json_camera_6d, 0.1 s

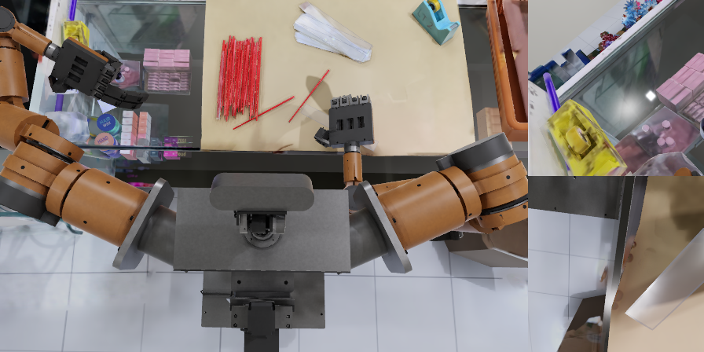R 253 -169 1313, 14 18 97, -58 81 -7, 66, tips -96 -71 152, -115 -139 155, -90 -157 152, -37 -91 43, -19 -109 35. L -507 -321 1282, 0 -38 92, 100 0 0, 151, tips -94 46 167, -183 207 115, -159 231 111, -37 90 43, -19 109 34. Camera 1270, 0 -22 -98
{"right": {"position": [0.253, -0.169, 1.313], "rotation": [0.803, 0.557, -0.212, -0.581, 0.811, -0.067], "gripper": 0.066, "thumb": [-0.096, -0.071, 0.152], "index": [-0.115, -0.139, 0.155], "middle": [-0.090, -0.157, 0.152], "ring": [-0.037, -0.091, 0.043], "little": [-0.019, -0.109, 0.035]}, "left": {"position": [-0.507, -0.321, 1.282], "rotation": [-0.003, -0.924, -0.382, 1.000, -0.004, 0.003], "gripper": 0.151, "thumb": [-0.094, 0.046, 0.167], "index": [-0.183, 0.207, 0.115], "middle": [-0.159, 0.231, 0.111], "ring": [-0.037, 0.090, 0.043], "little": [-0.019, 0.109, 0.034]}}

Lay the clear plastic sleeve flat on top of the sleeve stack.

{"right": {"position": [0.254, -0.167, 1.321], "rotation": [0.802, 0.557, -0.215, -0.581, 0.811, -0.065], "gripper": 0.065, "thumb": [-0.096, -0.071, 0.152], "index": [-0.115, -0.139, 0.154], "middle": [-0.089, -0.156, 0.152], "ring": [-0.037, -0.091, 0.043], "little": [-0.019, -0.109, 0.035]}, "left": {"position": [-0.507, -0.321, 1.282], "rotation": [-0.003, -0.924, -0.382, 1.000, -0.004, 0.003], "gripper": 0.151, "thumb": [-0.094, 0.046, 0.167], "index": [-0.183, 0.207, 0.115], "middle": [-0.159, 0.231, 0.111], "ring": [-0.037, 0.090, 0.043], "little": [-0.019, 0.109, 0.034]}}
